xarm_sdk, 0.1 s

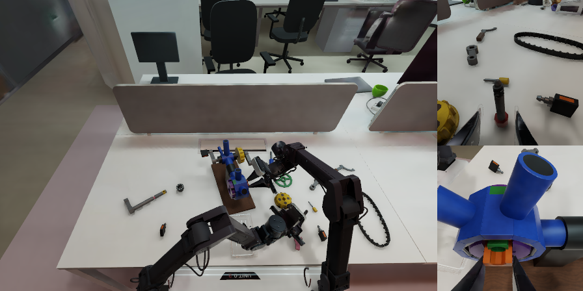R 345 -57 150, -21 83 -51, 97 26 1, 25. L 237 -260 71, 49 -84 -25, -86 -50 0, 30. Camera -120 72 890, 67 0 -74, -1 -100 0
right.set_servo_cartesian([345.0, -57.3, 149.8, 178.7, -59.2, 105.9])
right.set_gripper_position(249)
left.set_servo_cartesian([236.6, -259.6, 70.9, 179.2, -75.6, -59.0])
left.set_gripper_position(292)

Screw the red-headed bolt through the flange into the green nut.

right.set_servo_cartesian([344.9, -57.3, 149.9, 178.7, -59.3, 105.9])
right.set_gripper_position(0)
left.set_servo_cartesian([242.3, -266.5, 67.1, 180.3, -75.6, -59.8])
left.set_gripper_position(288)
